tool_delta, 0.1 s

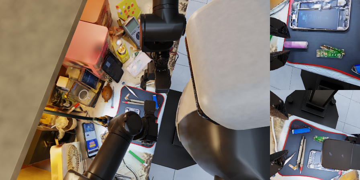R 89 761 191, 0 95 -31, -100 -1 -1, 75. L 43 849 -38, -2 98 -17, 99 0 -12, 29. Camera 884, 0 97 24, 100 0 0

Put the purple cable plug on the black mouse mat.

R500500500500500500501 L482496480500500500540
